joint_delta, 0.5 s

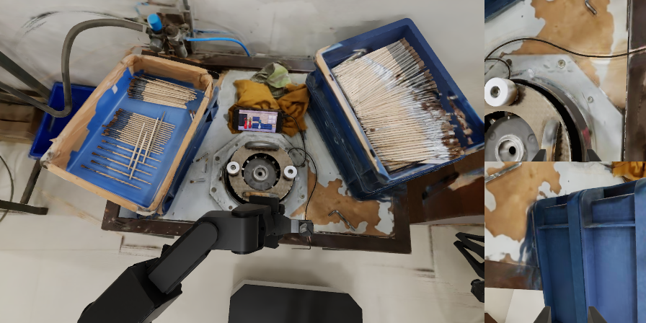R joints -87 61 67 -116 -55 50 50, 512 -180 266, 52 47 -71, 71 22 67, 19. L joints 72 -56 -58 102 75 -46 -66, 541 194 216, 31 -50 -81, -95 -7 -32, 20. Torso joints 100. Base. Camera 457 281 886, 29 1 -96, 9 -100 1

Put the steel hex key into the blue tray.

R500500500500500500500501 L503606476483439421513501 B500500500
